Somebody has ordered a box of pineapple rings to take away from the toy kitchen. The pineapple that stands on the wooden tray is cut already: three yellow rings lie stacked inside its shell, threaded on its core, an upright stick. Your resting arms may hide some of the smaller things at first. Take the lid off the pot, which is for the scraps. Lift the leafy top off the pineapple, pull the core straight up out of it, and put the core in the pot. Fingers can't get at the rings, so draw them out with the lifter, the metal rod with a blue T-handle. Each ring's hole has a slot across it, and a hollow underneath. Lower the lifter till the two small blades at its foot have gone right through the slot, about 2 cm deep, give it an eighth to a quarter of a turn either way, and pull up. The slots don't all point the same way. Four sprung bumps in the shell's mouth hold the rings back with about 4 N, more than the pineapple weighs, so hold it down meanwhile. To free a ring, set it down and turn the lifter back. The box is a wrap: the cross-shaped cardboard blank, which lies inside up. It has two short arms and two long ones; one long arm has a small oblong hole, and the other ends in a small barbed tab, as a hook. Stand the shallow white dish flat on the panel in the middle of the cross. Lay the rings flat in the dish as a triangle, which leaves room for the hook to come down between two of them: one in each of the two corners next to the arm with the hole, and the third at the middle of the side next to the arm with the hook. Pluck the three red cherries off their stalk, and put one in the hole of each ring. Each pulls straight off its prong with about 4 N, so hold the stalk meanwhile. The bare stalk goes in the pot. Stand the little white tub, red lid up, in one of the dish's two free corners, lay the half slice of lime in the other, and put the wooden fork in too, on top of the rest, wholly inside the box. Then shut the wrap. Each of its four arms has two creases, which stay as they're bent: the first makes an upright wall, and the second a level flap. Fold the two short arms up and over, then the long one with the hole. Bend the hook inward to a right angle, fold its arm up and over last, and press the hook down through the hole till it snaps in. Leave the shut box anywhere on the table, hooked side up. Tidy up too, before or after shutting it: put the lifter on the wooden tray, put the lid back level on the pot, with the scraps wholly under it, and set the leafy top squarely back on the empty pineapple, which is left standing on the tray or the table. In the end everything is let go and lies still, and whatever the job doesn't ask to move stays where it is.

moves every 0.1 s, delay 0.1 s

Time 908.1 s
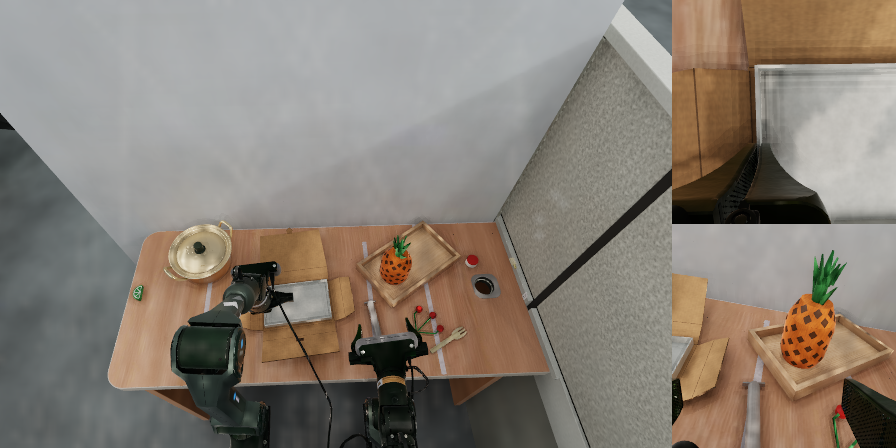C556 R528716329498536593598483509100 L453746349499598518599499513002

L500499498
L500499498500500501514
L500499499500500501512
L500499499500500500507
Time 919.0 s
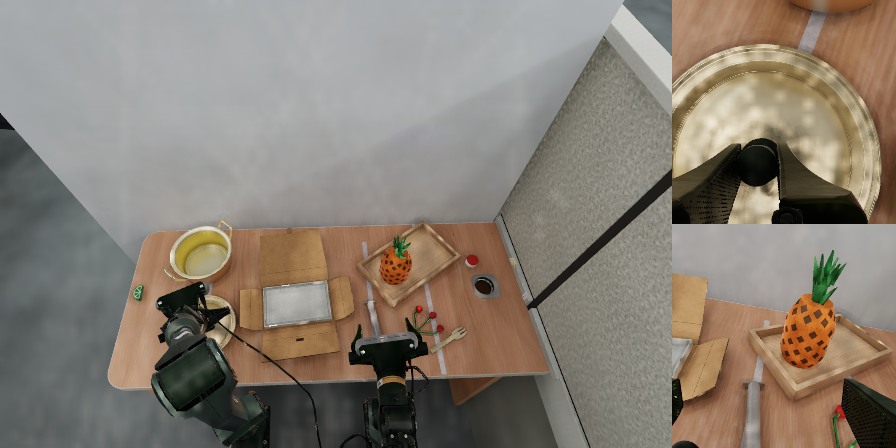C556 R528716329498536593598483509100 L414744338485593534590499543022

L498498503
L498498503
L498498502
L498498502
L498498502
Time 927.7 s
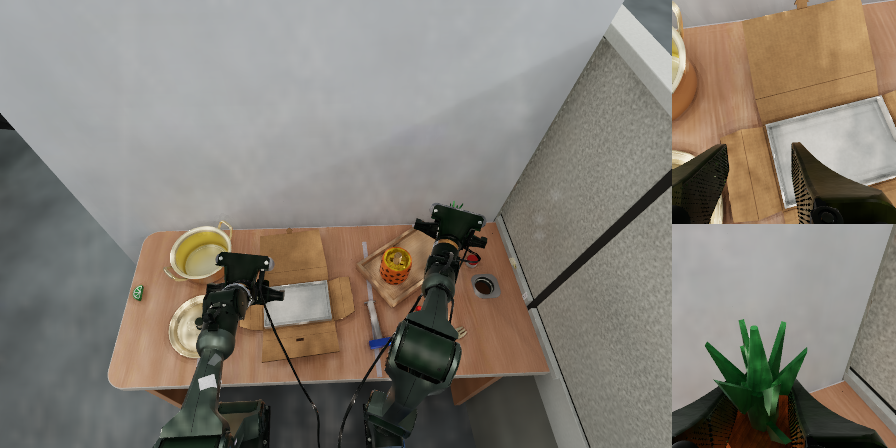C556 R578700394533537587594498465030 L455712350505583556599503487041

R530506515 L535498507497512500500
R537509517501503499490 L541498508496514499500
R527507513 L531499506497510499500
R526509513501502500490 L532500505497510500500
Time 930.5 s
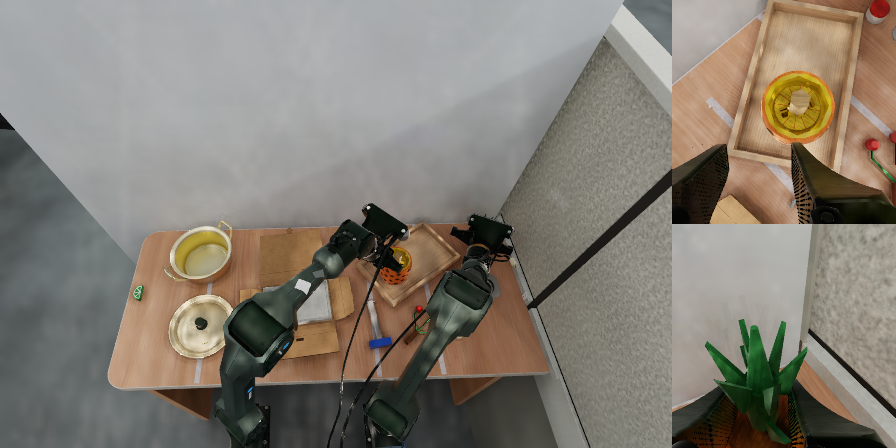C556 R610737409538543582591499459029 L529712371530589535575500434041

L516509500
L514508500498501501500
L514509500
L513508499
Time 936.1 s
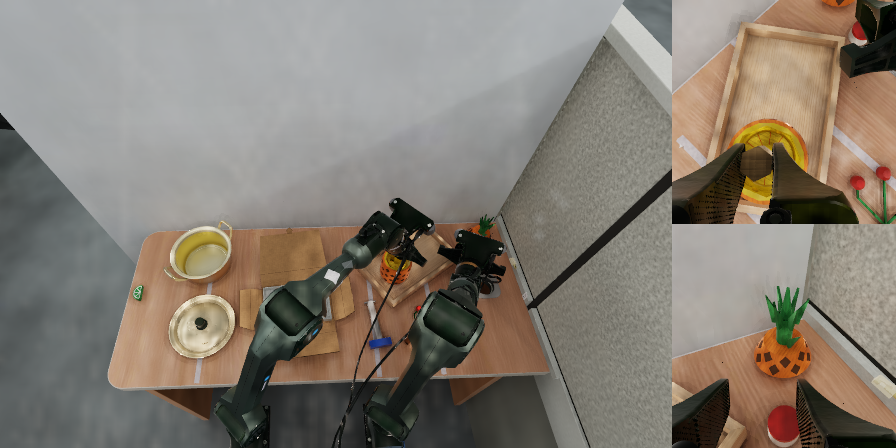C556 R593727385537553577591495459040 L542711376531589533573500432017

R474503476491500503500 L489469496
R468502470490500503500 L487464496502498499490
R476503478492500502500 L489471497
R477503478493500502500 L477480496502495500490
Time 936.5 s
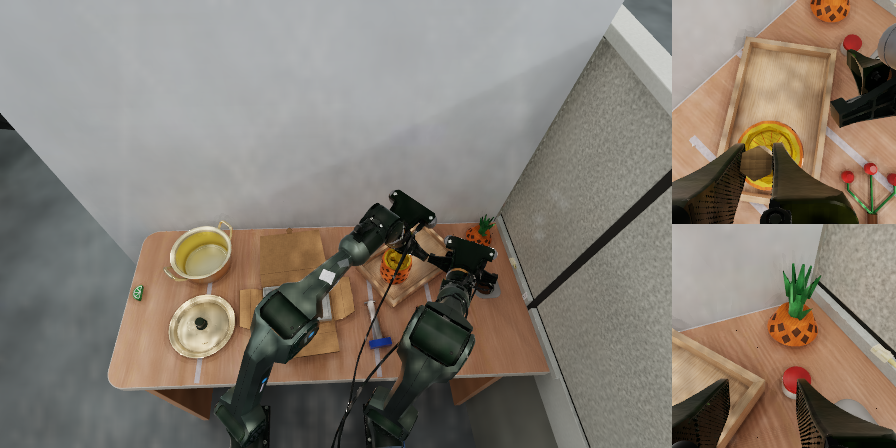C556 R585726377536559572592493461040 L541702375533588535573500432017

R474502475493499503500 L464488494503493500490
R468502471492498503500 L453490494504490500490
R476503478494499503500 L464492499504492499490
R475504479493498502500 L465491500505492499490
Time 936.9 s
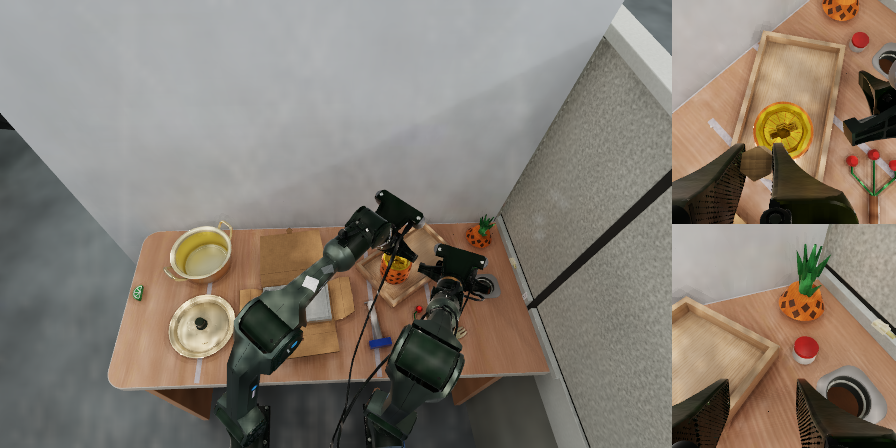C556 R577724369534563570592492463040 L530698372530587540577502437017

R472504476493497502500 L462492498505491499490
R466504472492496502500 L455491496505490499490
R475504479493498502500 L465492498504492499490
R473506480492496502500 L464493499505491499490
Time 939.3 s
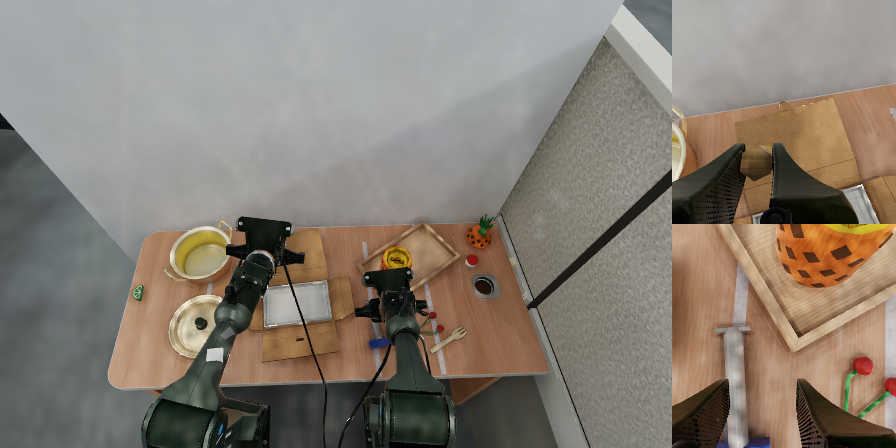C556 R532734344501595532599495513040 L461697370499567574599508494017

R485508495489496503500 L462504505506490499490
R485508495489495503500 L456505506507488499490
R488507495491496503500 L467504504505491499490
R491505496493498502500 L468505506505493499490
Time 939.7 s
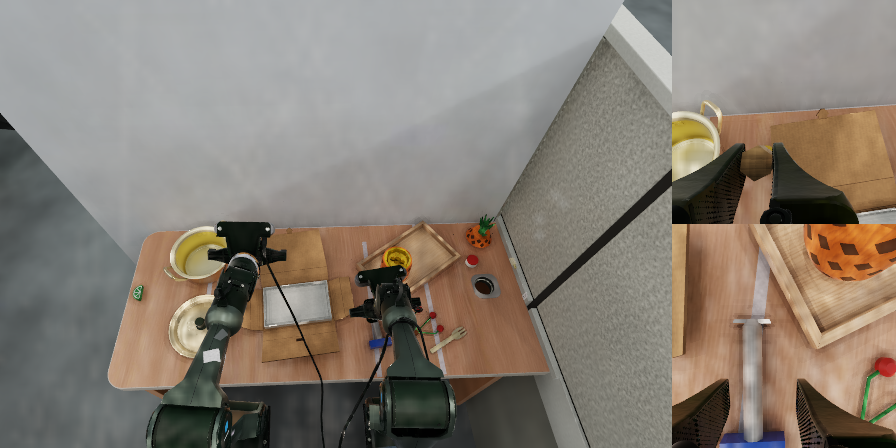C556 R529735343498597524598497518040 L449698371491562578600507505017

R494504497495500502500 L464508508505493499490
R495503497496500502500 L458511510505492498490
R496503497496500502500 L469510507503494498490
R496503497496501502500 L470511508503493499490
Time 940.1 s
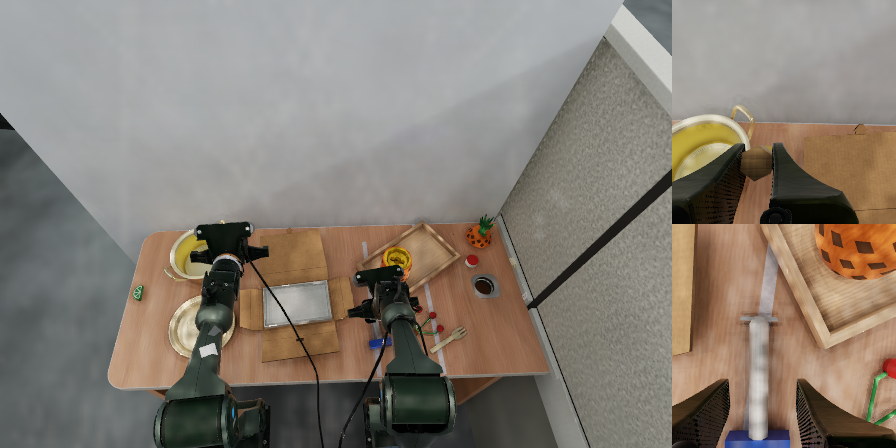C556 R528736343497597522598498519040 L437700374486558580599505513017

R497502498497500501500 L466512511504492499490
R498502499 L460514513505490499490
L469512509503493499490
L470512509503493499490
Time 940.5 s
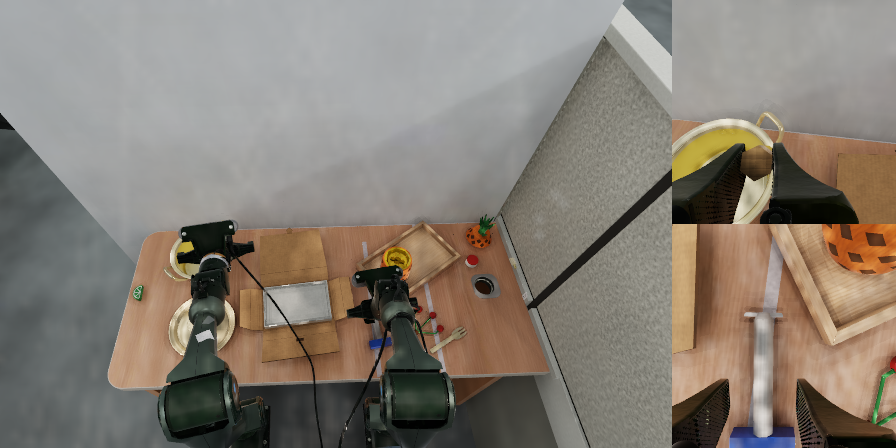C556 R527736343497598520598500519040 L427703378479554581597503523017

L469512510504494499490
L468512512504493499490
L472509511504494499490
L481504508503496499490
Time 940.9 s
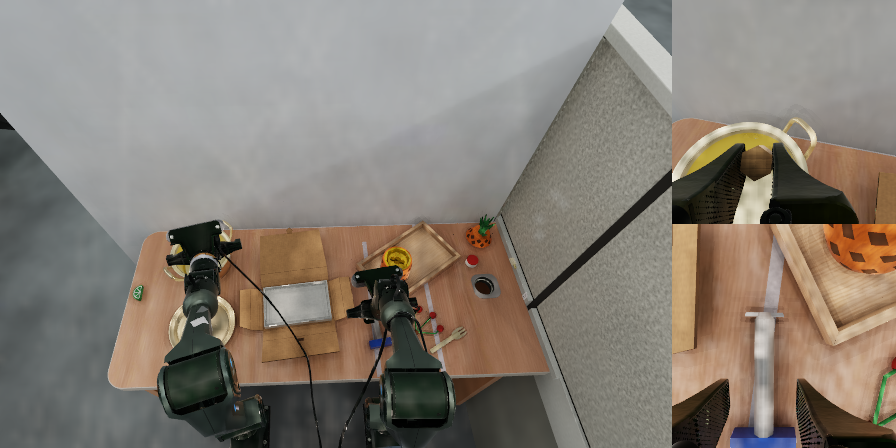C556 R527736343496598520598500519040 L418707381474552581595502530017

L484502507503496500490
L485502506503496500490
L485503506502496501490
L486502505502496500490
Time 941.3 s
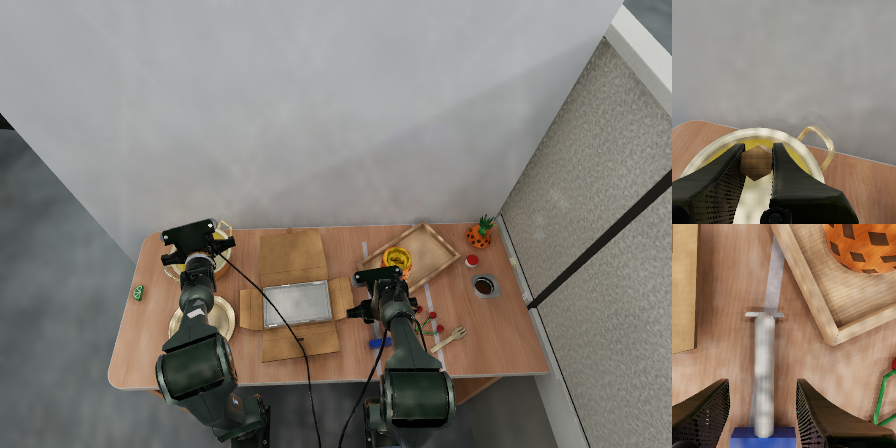C556 R527736343496598520598500519040 L414709383471551581594500533017

L487501504502497501490
L488501504502497500490
L488501504502497500490
L489501504502497500490
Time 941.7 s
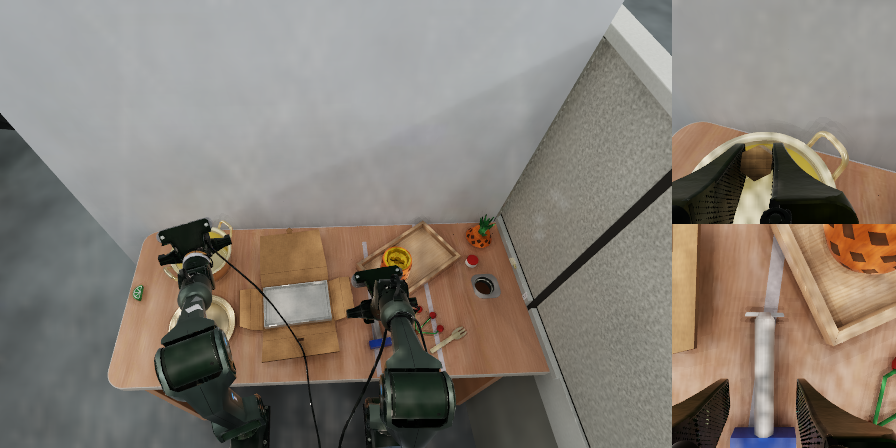C556 R527736343496598520598500519040 L411710384469550581593500536017

L492500502
L494500501
L495499500
L496499500
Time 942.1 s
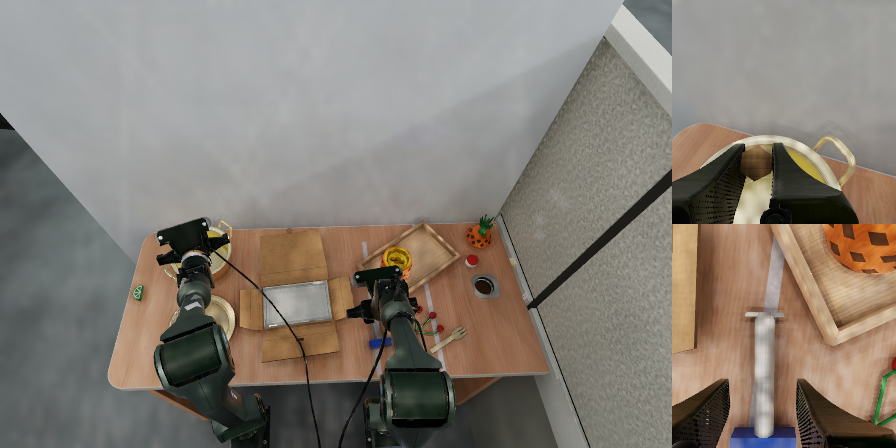C556 R527736343496598520598500519040 L410710385468549581593499537017

L496499500
L496499500
L497499500
hold
hold
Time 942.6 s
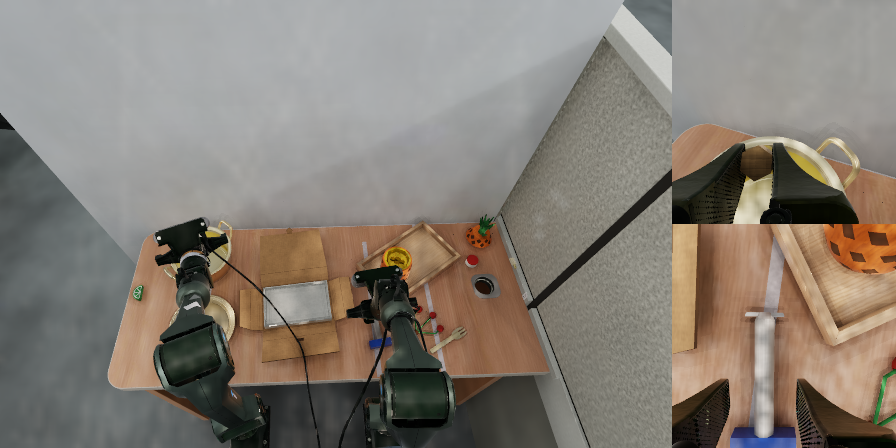C556 R527736343496598520598500519040 L409710385467548581592499538017

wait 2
L500511500
L500521500
L500531499
L500535497
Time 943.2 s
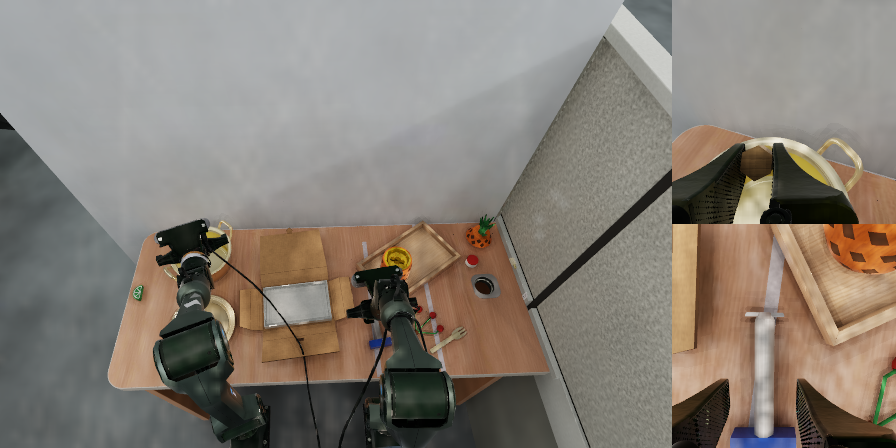C556 R527736343496598520598500519040 L408714386467547582593499538017

L500532497
L501521497
L501517497
L501516498
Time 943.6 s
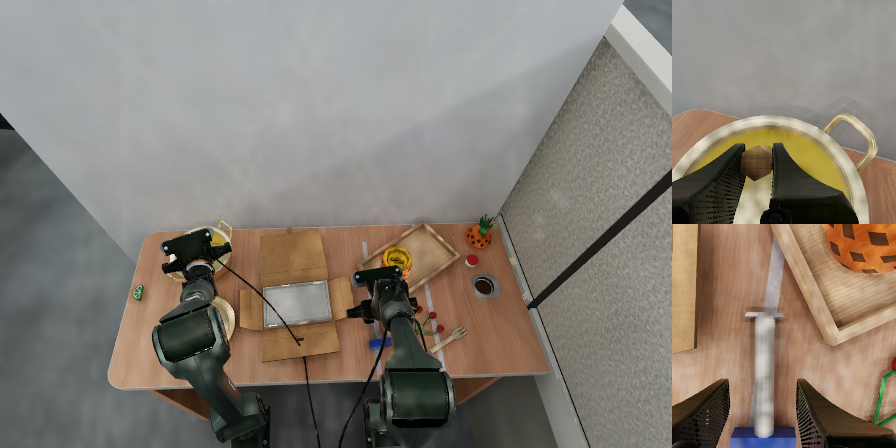C556 R527736343496598520598500519040 L408722385467547582593499538017

L501517497
L501515497
L501512496
L501512496
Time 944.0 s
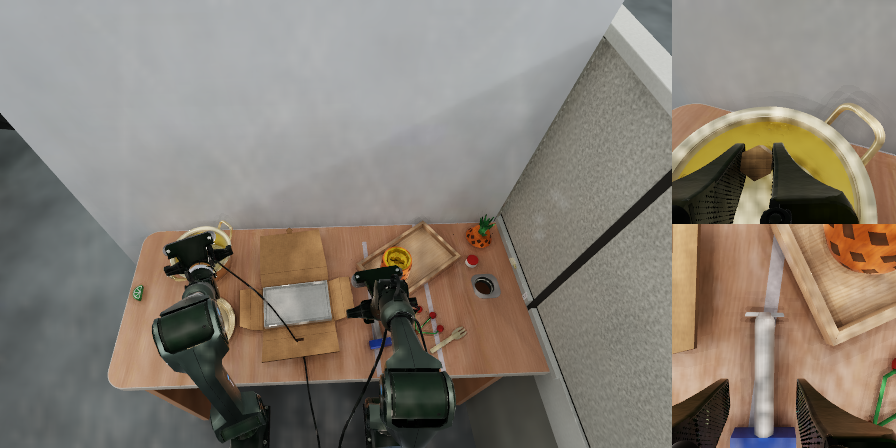C556 R527736343496598520598500519040 L408725386467547582593499538017

L501512496
L501513496
L502511496
L502508496
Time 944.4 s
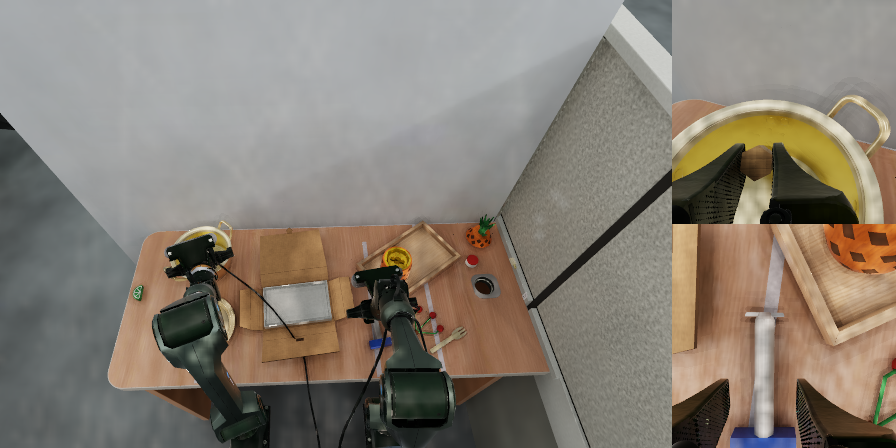C556 R527736343496598520598500519040 L408728386467547582593499538017

L501506496
L502505496
L502505496
L501504497
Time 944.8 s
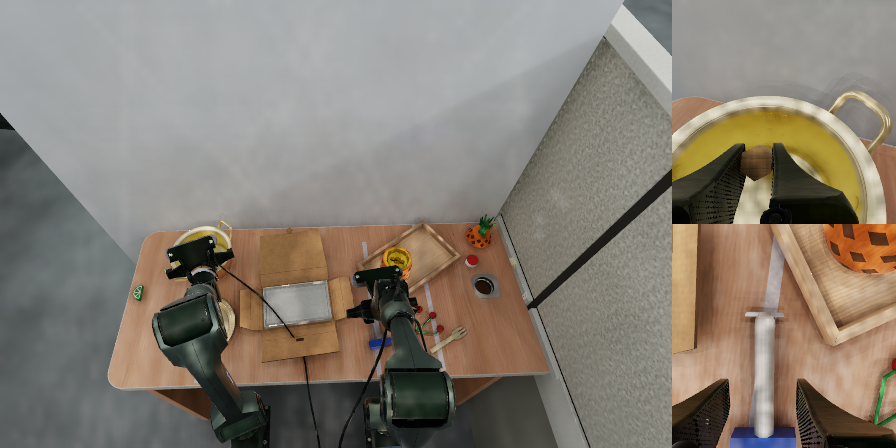C556 R527736343496598520598500519040 L408729385467548581593499538017

L501502499
hold
hold
R499511499 L501501500499500501519
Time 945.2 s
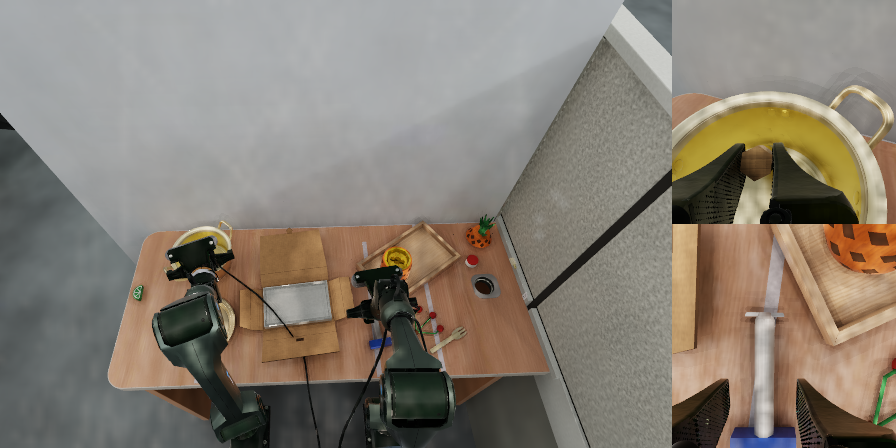C556 R527736343496598520598500519040 L408729385467548581592499538017

R498522499 L501501500499500501519
R499529499 L500501500500500500513
R499531498
R500525499 L502492496
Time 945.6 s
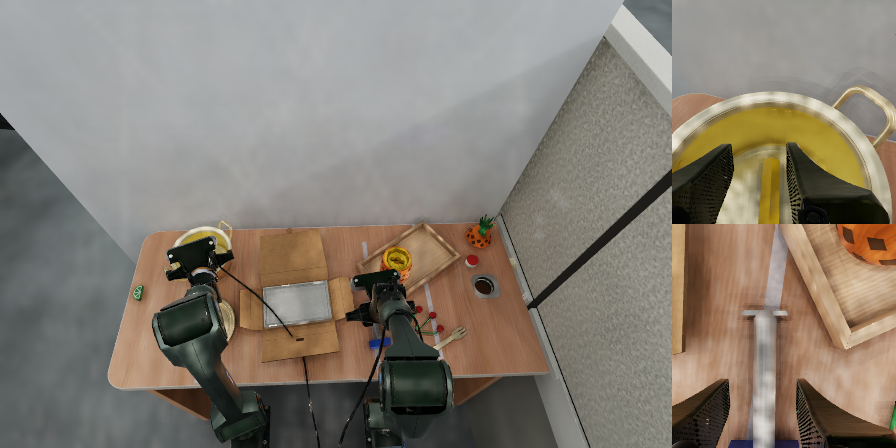C556 R527744342496598519598500520040 L408730384466548581592500539035

R500519499 L504484494
R500513499 L504480493
R500508499 L503485495
R500505499 L503488495
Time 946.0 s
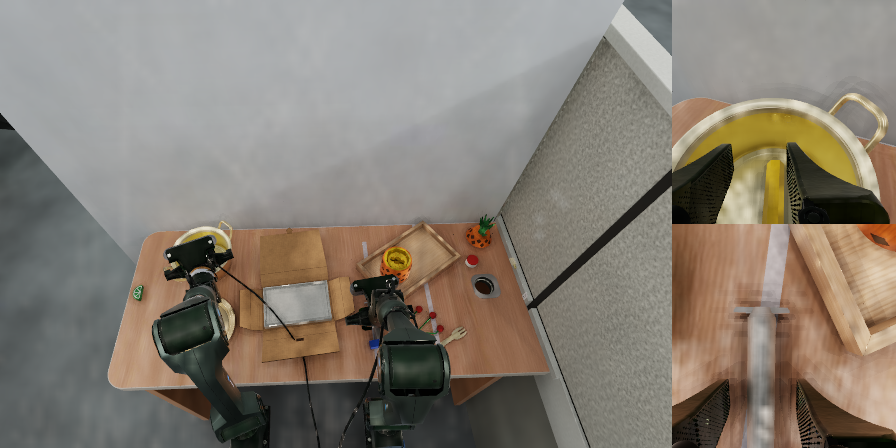C556 R527748343497598520598499520040 L408726383466547581592500539035

R500503498 L503489494
R500503497 L503488495
R500502497 L502489495
R500502497 L502490496
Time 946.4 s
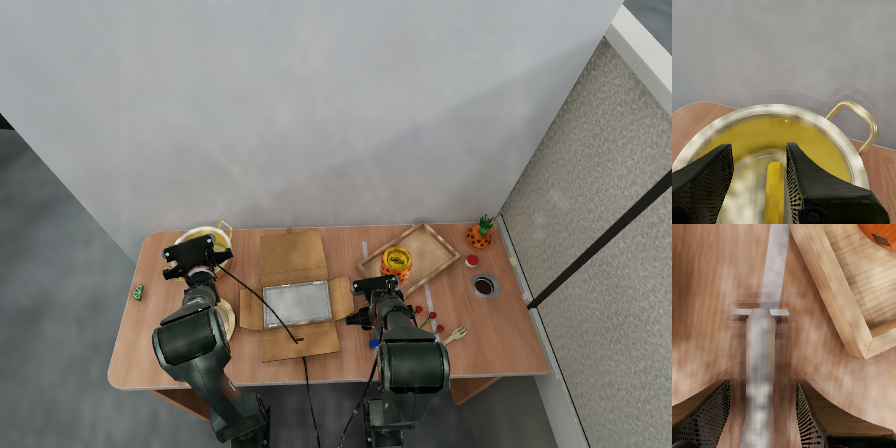C556 R527749343497598520598499520040 L409722382466548581592500539035

R500502498 L502490496
L503490496
L502492496
L501495497
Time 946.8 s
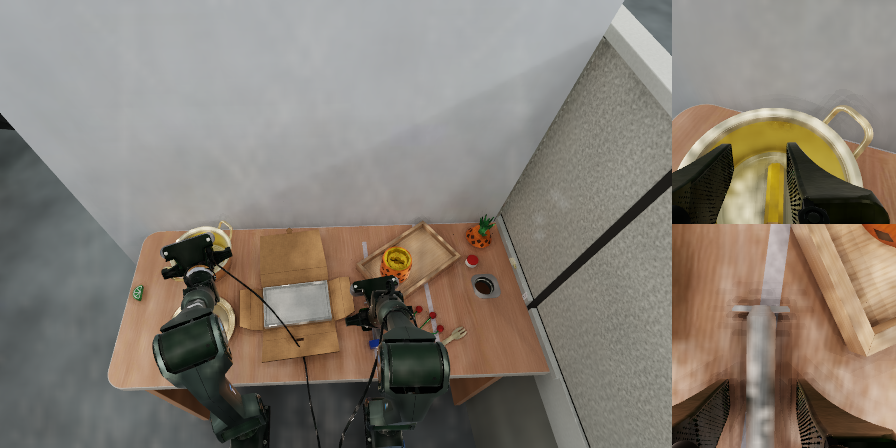C556 R527749342497598520598499520040 L410720381466548581592500539035

L501497498
R499501499500501500467 L501497499
R499501499500501500467 L501497499
R500501498499501500482 L501497499
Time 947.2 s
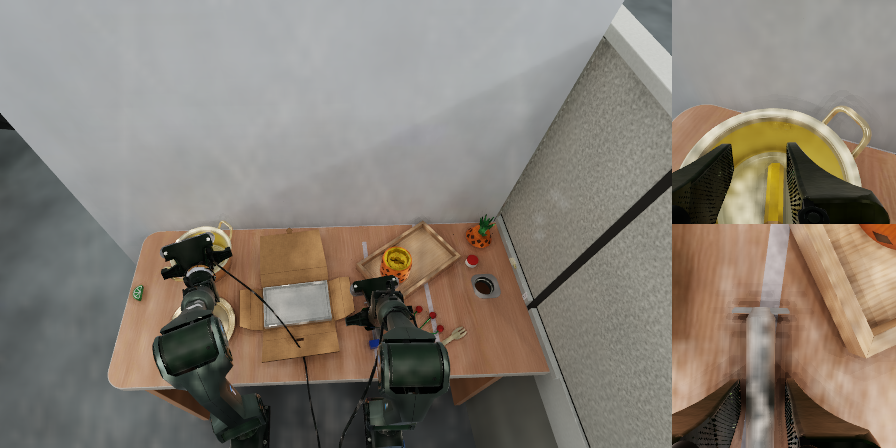C556 R527749343497598521598499519016 L410719381466548581592500539035

R500501498499500500492 L501497499
R500501498499500500492
R500501498499500500492
hold
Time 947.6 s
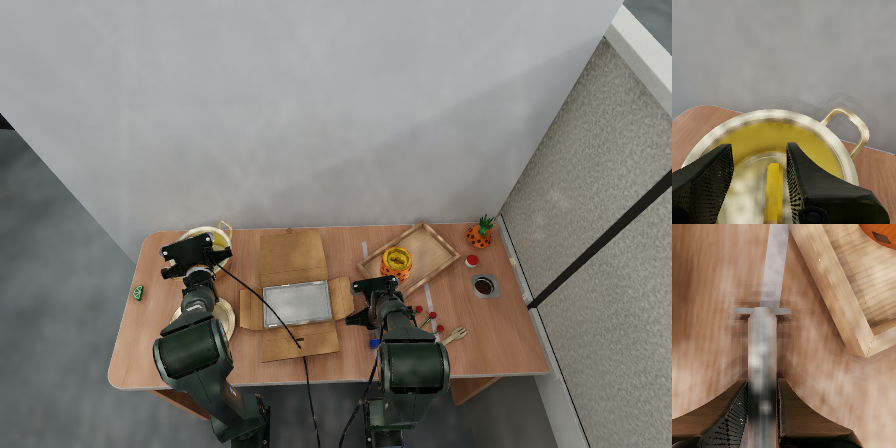C556 R526749343497598521598500519016 L410719380466548581592500539035

hold
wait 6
R499486500 L507499496501498496540
R498472501500501501490 L514497491504497492540
R493462511501503506490 L521495487506496488528
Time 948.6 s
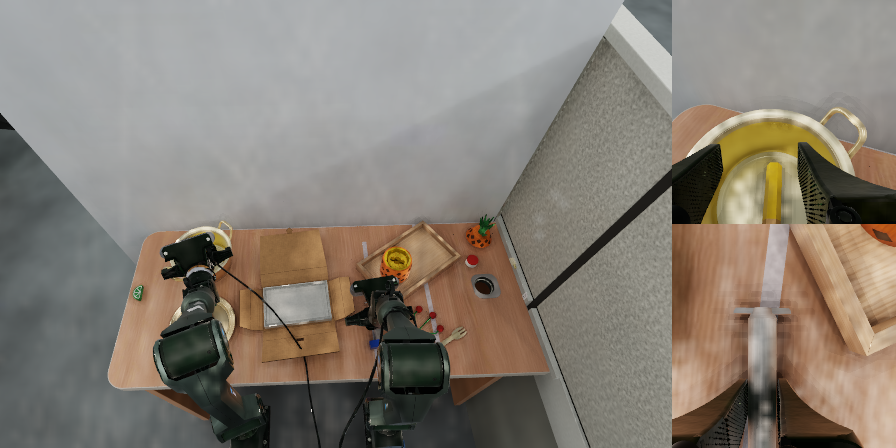C556 R526748341496599517598500518016 L412718379467548581592497539068

R489455525504506510490 L523494486507495485510
R487456532507507511490 L522493487508494485500
R486458534507508513490 L522492487508494485500
R484459535506509514490 L523491486509495484500
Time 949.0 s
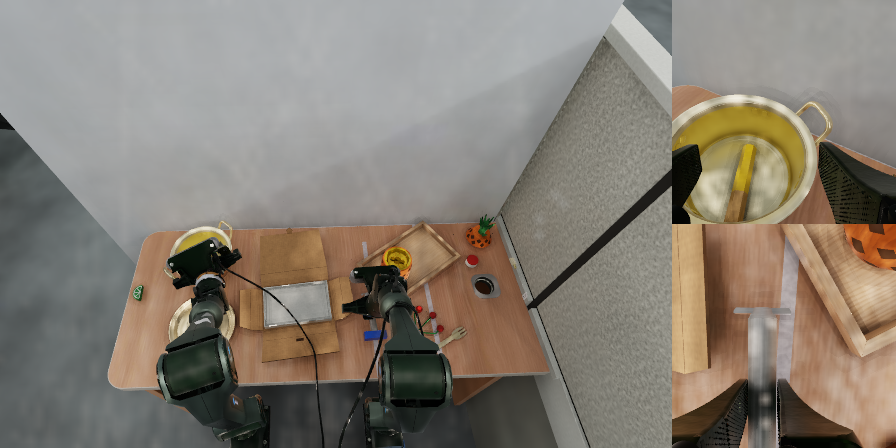C556 R522737346487598517599511510016 L420717374470547583588480544077

R485462534506508513490 L521491487509495486500
R484463534506509514490 L522491487509496485500
R484464534505510515490 L523491487509496484500
R486467531505509514490 L520491489508497485500
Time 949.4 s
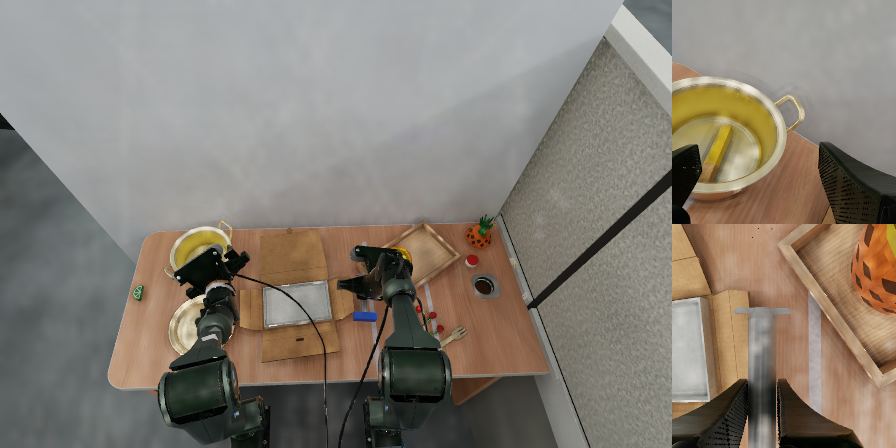C556 R517729354476595520597524503016 L427714370473545585582464545077

R484465532505510515490 L523491488508497483500
R482464533505512517490 L527490486509498480500
R487471525505509513490 L520493489507498485500
R487472524505510515490 L521494489506499484500
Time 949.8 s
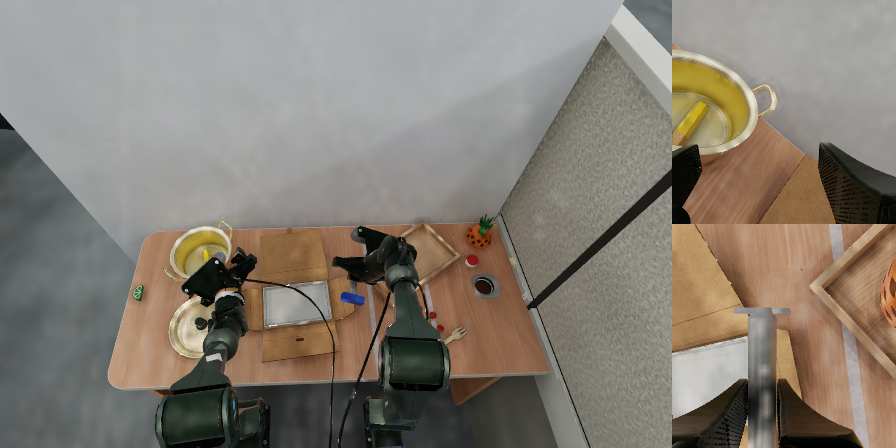C556 R510720363462589525590542490016 L437711366480541589571443542077

R486471524506511517490 L524493488507499482500
R483470526506513519490 L530492486507500478500
R482469525506514520490 L531492486507500476500
R483472523506515521490 L532492487506500475500
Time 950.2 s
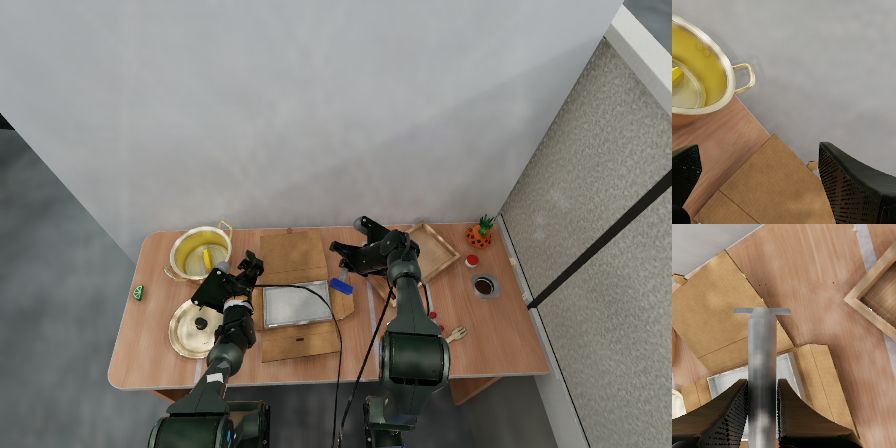C556 R504715368449580530579558479016 L446708362489537592557426537077

R485474522507515521490 L532493487505500475500
R486478520507516521490 L531493488504500475500
R487481516507515520490 L530493489504500475500
R488482514507515520490 L530493490503500475500
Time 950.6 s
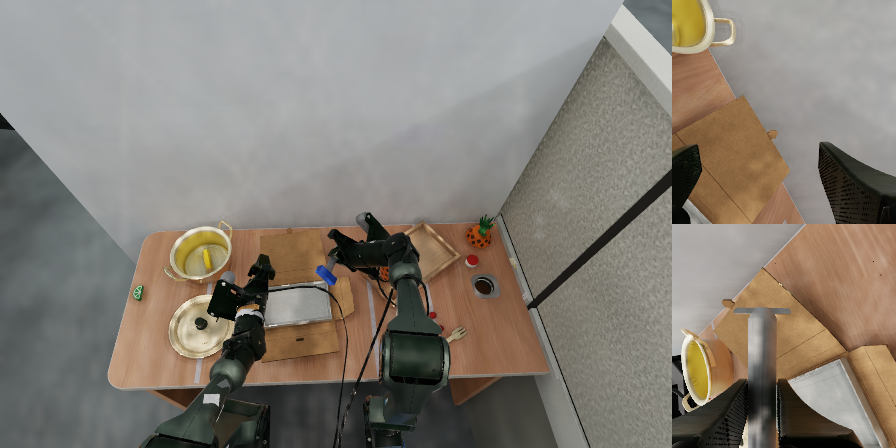C556 R498712371437566540558575468016 L458706358500534594534411532077

R488482513508515519490 L529492490503501475500
R490482512508514517490 L529493491501501475500
R492481511508512514490 L529493492501501475500
R496481508508508508490 L529494493499501476500
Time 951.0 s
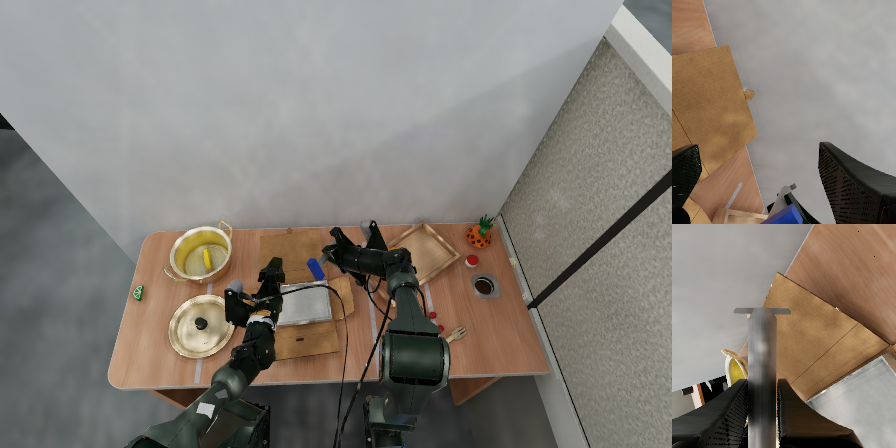C556 R494712374433553552536584460016 L469703355512531594508405530077

R499482507507504503490 L527494494498501477500
R502484506507502500490 L518495496499500484500
R502485505506501499490 L516493498499500486500
R502485505506501499490 L515492499499499487500
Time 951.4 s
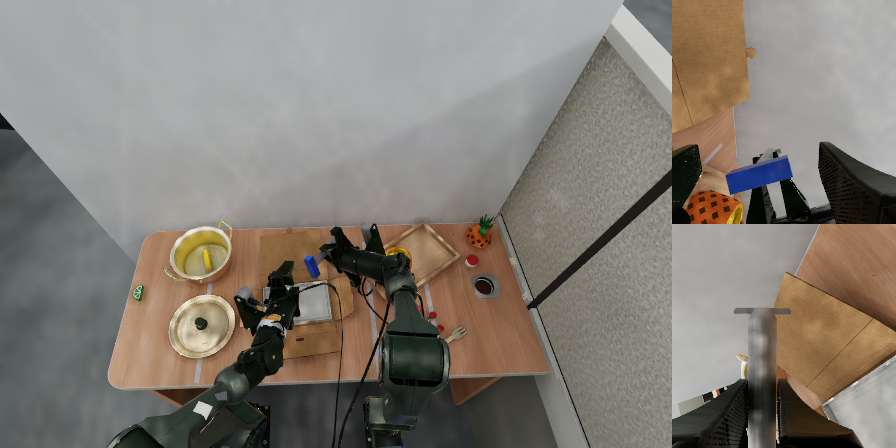C556 R493711374432550554532586460016 L477703352520529594488406532077

R502485505506501499490 L515492499498500488500
R501487504505500499490 L513494500499500490500
R501491504504500500490 L509495501499499493500
R501494503 L508496501499499494500
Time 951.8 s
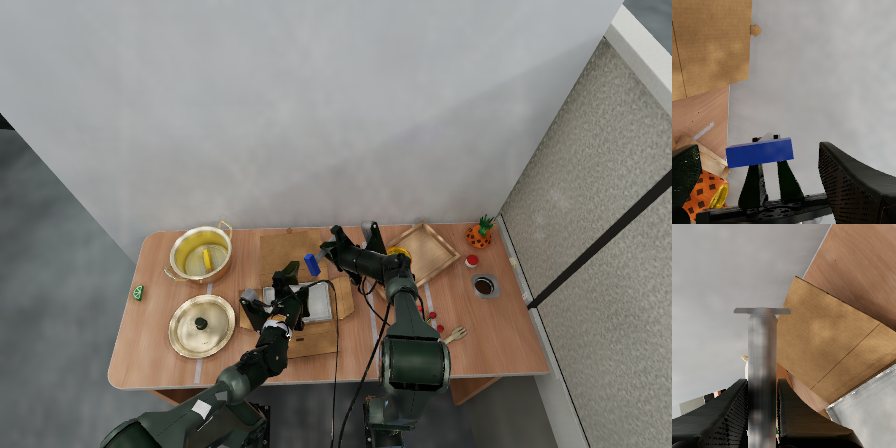C556 R493708375433548556532587463016 L481701351524529593477409534077

R500496502 L508496501499499495500
R500498501 L508497501499499495500
L509497501499499494500
L508497502499499495500
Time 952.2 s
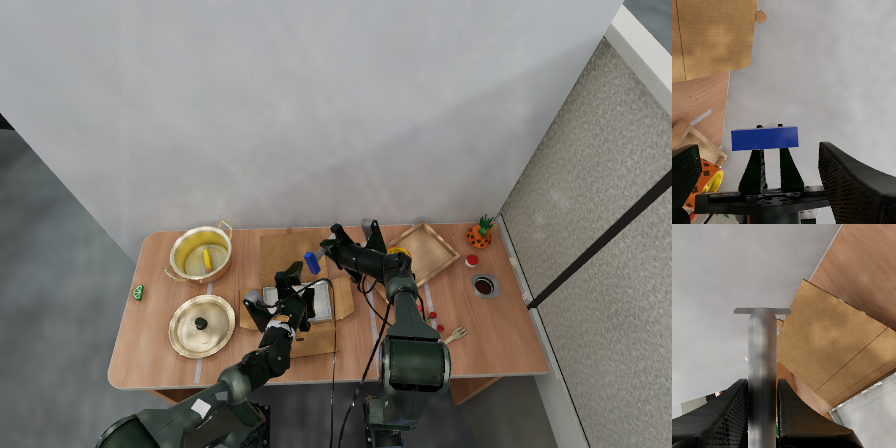C556 R493707375433547557532588465016 L484700351526528592471411535077

L505498503499499497500
L502499503
L501500503
L501500503
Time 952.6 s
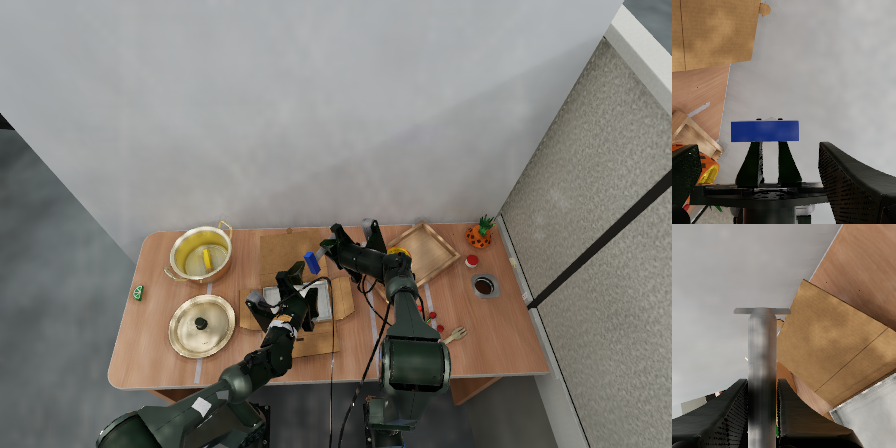C556 R493707375433547557532588465016 L485700351526528592468412536077

L501500503
L501499502
hold
hold
hold
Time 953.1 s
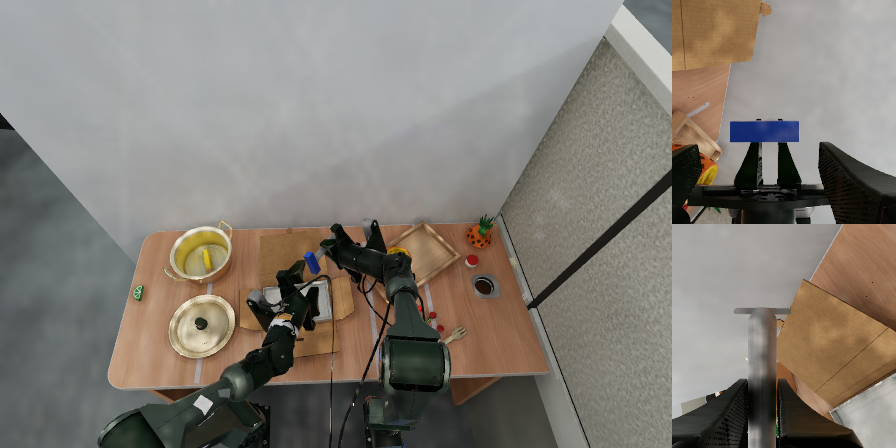C556 R493707375433547557532588465016 L485700351526529592468413536077

hold
L504501508501501501500
L507503514
L508501515502502499500
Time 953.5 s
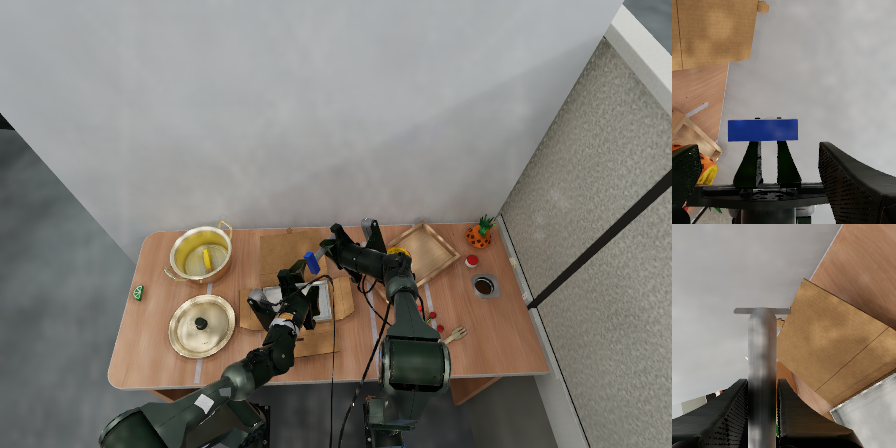C556 R493707375433547557532588465016 L486700352526528592469412536077

L506502514
L504501512
L503500511
L501500510
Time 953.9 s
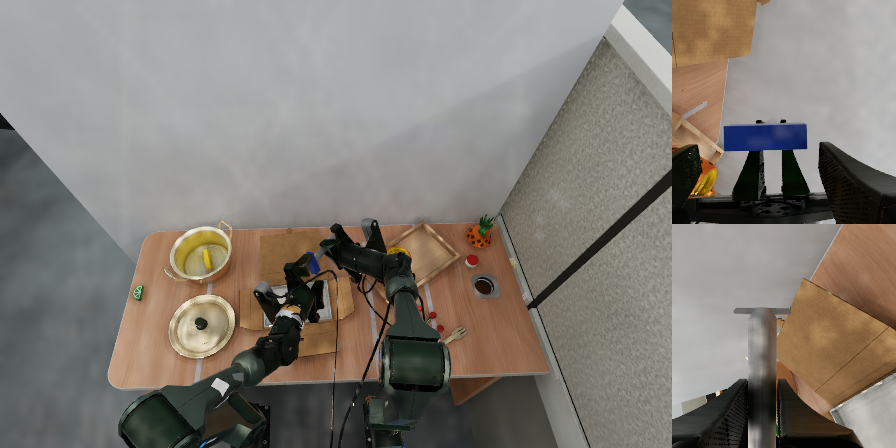C556 R493707375433547557532588465016 L488702357528528592470412536077

L501500509
L501501509
L501501509
L500500507
